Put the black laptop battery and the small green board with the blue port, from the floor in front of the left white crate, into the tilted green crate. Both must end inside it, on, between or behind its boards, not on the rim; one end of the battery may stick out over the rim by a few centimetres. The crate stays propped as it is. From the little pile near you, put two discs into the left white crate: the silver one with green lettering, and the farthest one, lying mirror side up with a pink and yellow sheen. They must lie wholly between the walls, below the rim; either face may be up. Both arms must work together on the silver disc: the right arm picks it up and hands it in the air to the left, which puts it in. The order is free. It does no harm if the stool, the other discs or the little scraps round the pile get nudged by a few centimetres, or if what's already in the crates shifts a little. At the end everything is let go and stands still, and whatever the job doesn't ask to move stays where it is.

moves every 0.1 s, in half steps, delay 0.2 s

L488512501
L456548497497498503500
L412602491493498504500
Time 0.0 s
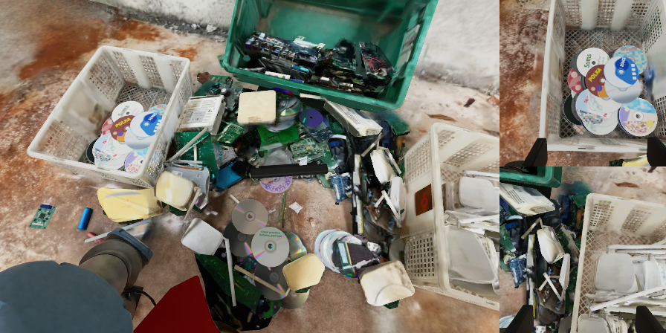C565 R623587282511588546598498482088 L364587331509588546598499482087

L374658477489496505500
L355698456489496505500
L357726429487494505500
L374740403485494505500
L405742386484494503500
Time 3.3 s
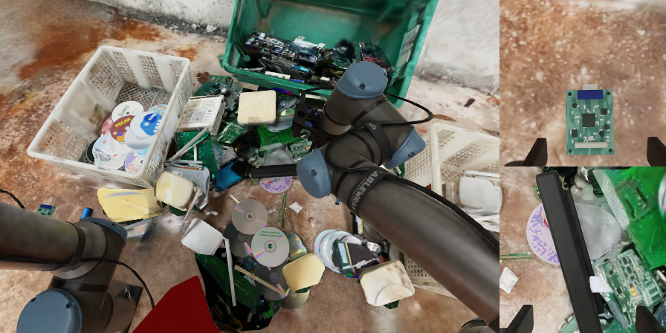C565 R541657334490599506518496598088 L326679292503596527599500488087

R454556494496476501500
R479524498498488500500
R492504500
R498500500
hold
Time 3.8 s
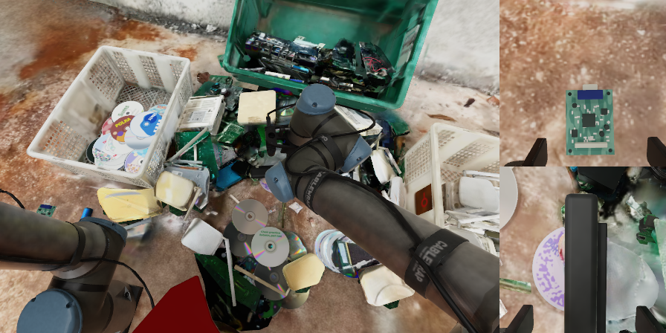C565 R528673333489599499495500600088 L326679292503596527599500488087

hold
hold
R498512500500500500476 L498512500500500500488
R497524503500500500476 L496524499500500500488
R497534503500498500478 L495532497500500500489
R498532502500498500494 L497534497
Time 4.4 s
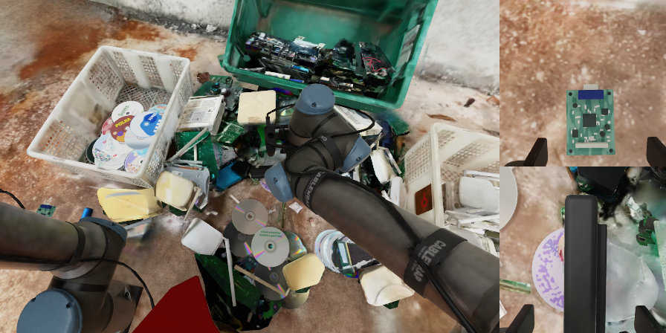C565 R528673333489599499495500600078 L326680292503596527599500488081

R500530500 L497534497
R500528500 L498534498
R500528500 L500530498
R498528500 L502528500
R500524500 L502524500
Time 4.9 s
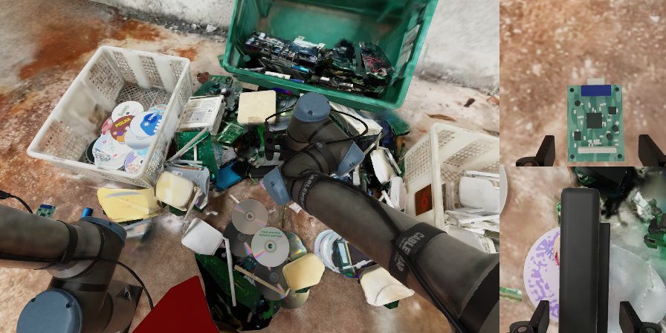C565 R528679333489599499494500600064 L325686291503596527599501488075

R500520498 L500520500
R500510498 L500510500
R500506500 L502506502
R500502500500500500460 L502502502500500498460
R500500500500500500460 L502500500500500498460
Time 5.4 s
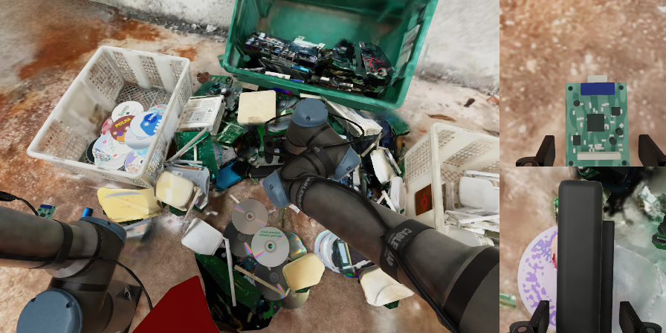C565 R528684333489599499494500600064 L325691291503596527599500488075

R498500500500500500460 L502500500500500498460
R500500500500500500460 L500500500500500500460
R500500500500500500460 L500500500500500500460
R500498500500500500460 L500500500500500500460
R500494492500500502490 L502488502500500500460
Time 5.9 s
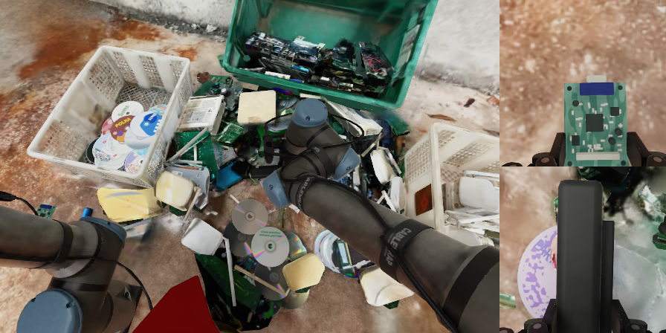C565 R528684333489599499494500600048 L325691291503596527599500488057

R500488484499500504490 L500476500
R498488484 L500476500
R499482486 L498478500
R500478484 L498480500
R502474479 L496476501
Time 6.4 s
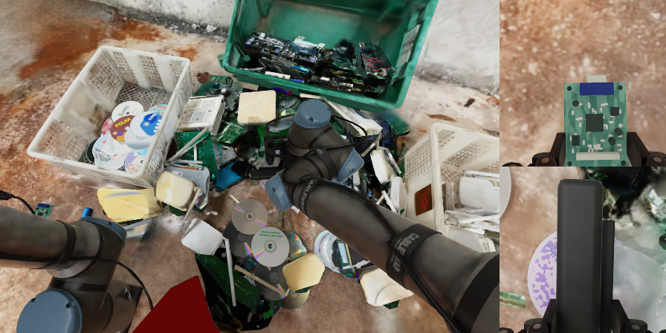C565 R527683331488599499494501600048 L325688291504596527599500488057

R501472485 L498478500
R501470494 L498478500
R499464496 L498478500
R498468498 L498482500
R500480498 L498486500
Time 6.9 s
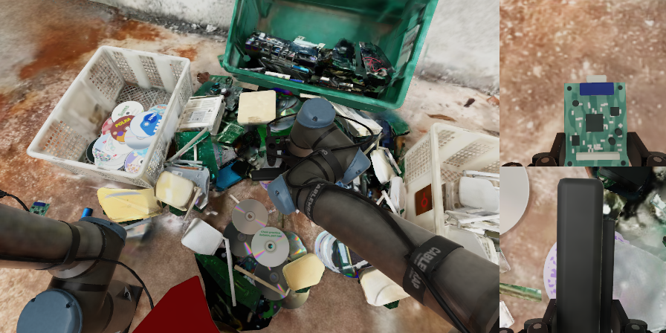C565 R528678328488599498494501600048 L325684291503596527599500488057

R498490502 L498490500
R498496502 L498492500
R498496502 L498492500
L498492500
L498492500
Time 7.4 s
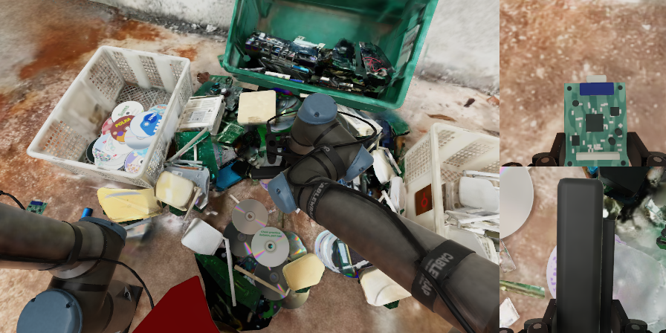C565 R528675328488599499494501600048 L325681291503596527599500488057

L498494500
L498492500
L498492500
L500492500
L498492500
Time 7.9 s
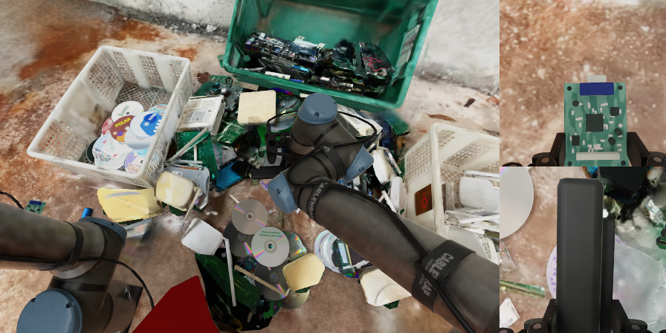C565 R528674328488599499494501600048 L325680291503596527599500488057

L498492500
L498494500
hold
hold
hold
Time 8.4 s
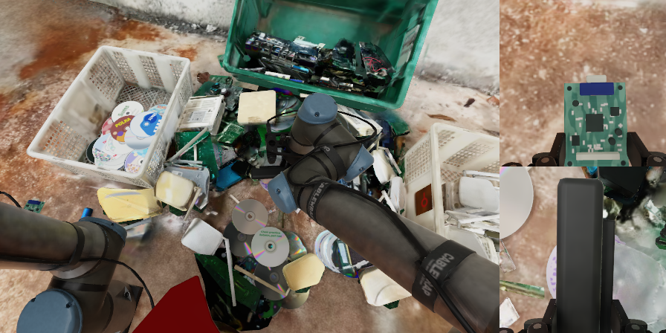C565 R528674328487599499494501600048 L325679291503596527599500488057

R506476517502502502490
R522412561509506502490
R551324610516510500490
R585250635520512500490
R567324588514508499490
R581320568515510501490
R584332545512510499490
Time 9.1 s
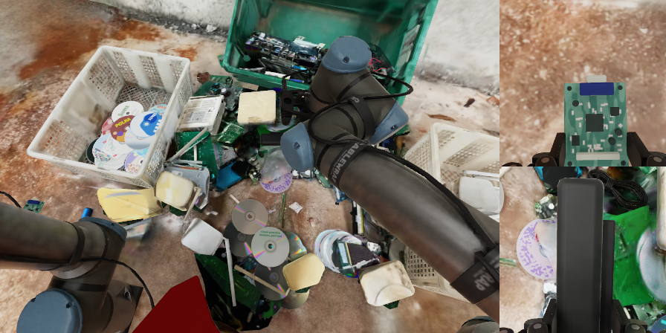C565 R537643346487599509500491600048 L325679291503596527599500488057

R588318548514510499490
R545416517506504499490
R513482503
hold
hold
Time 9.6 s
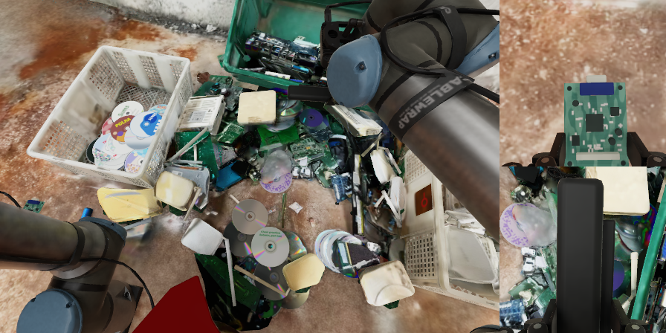C565 R551613355488598518506483598048 L325679291503596527599500488057

hold
R498500511
R493496544504502499490
R488492593508506498490
R484494639514510497490
R482496670518514498490
R484506688520516498490
R492516694520516498490
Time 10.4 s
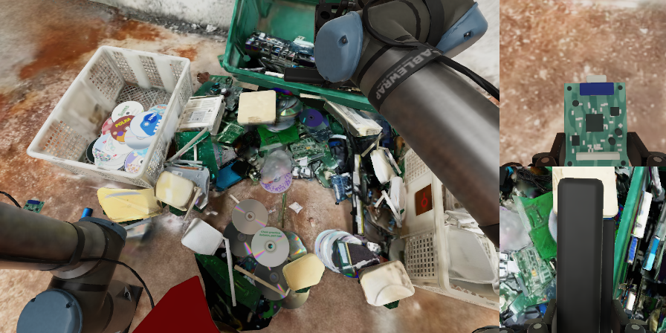C565 R549611372490597524509477597048 L325679291503596527599500488057

R497526691520516498490
R504534675520516498490
R508540654520516498490
R513542624516514498490
R513538593512512499490
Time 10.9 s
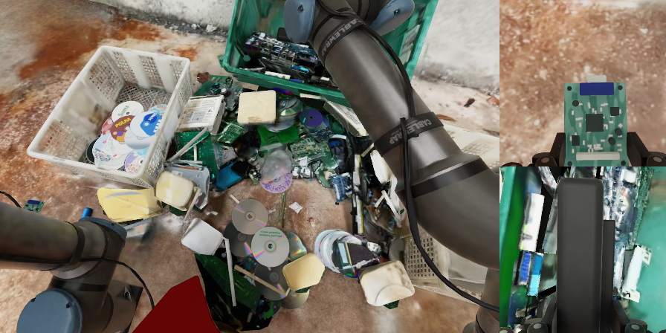C565 R548615413495591540520462590048 L325679291503596527599500488057

R511526557506508499490
R503516524
R501508506
R500506500
hold
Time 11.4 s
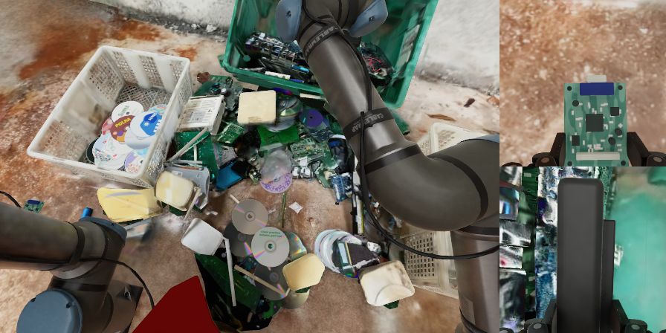C565 R550620429499588547526455586048 L325679291503596527599500488057

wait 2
R501512504
R502524508
R504530509
R504534509
R504532509
R502532510
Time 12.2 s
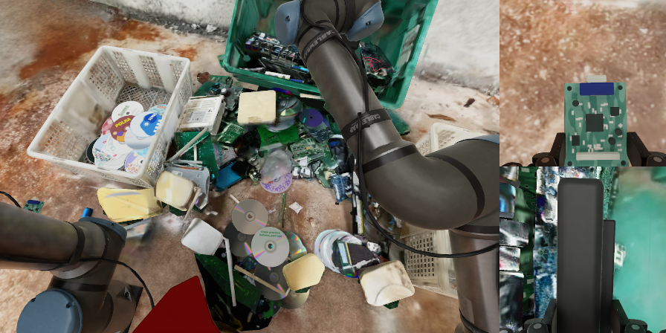C565 R550623430499588547526455585048 L325679291503596527599500488057

R504532509
R504534507
R504530507
R503524503
R502520502
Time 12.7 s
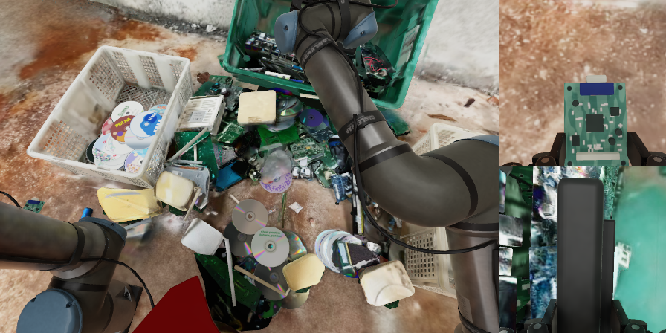C565 R551630432499588547526455585048 L325679291503596527599500488057

R502512500
hold
R500496500502500500514
R500496500502500500512
R500496500500500500512
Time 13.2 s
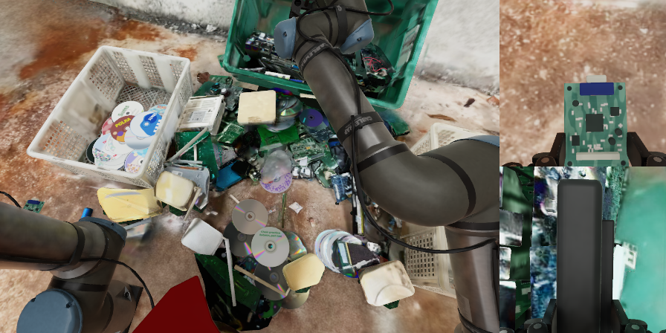C565 R551634433499588547526455586048 L325679291503596527599500488057

R498496500500500500507
R499490494
R502486489
R499470486
R499466486
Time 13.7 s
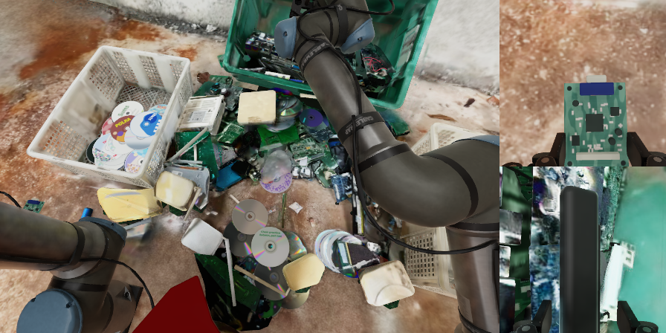C565 R551632432500588547526455585060 L325679291503596527599500488057

R499476488
R500474490500500500460
R500472490500500500460
R498470492500500500461
R499478494500500502478
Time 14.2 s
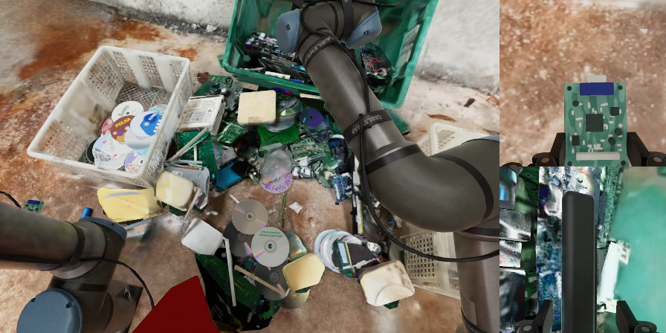C565 R551627430500588547526455585051 L325679291503596527599500488057

R500490498500500500493
hold
hold
hold
hold
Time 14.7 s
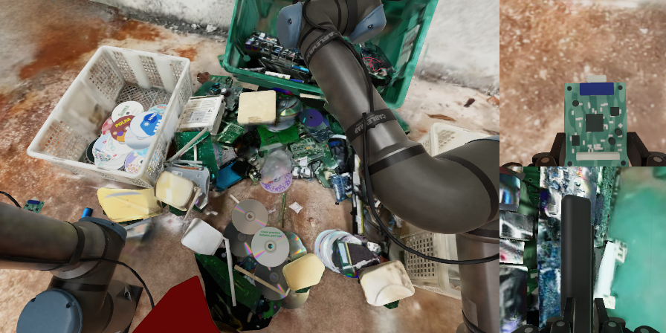C565 R551624429499588547526455585020 L325679291503596527599500488057

R490500484497498503500
R472502441483494506500
R451506374467490509500
R437504309454488512500
R436502260446488514500
R444496238441490513500
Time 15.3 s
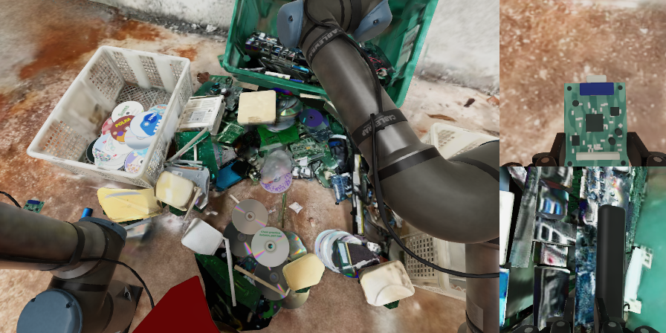C565 R547624420496592539524463590020 L325679291503596527599500488057

R459494243443492513500
R472494283453494510500
R486494354471498507500
R493498432486500501500
R500500482
